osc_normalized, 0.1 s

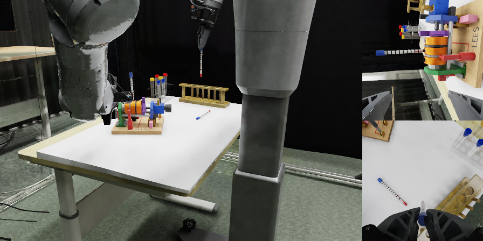R 344 -484 269, 20 17 -97, 61 -79 -2, 9. L 433 7 153, 39 -88 -26, -12 23 -97, 59. Camera -139 736 389, 41 -85 -32, -90 -43 0

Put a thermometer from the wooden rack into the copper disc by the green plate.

[0.024, 0.031, 0.002, 0.001, 0.000, -0.005, 0.93, 0.000, 0.000, 0.000, 0.000, 0.000, 0.000, -0.53]
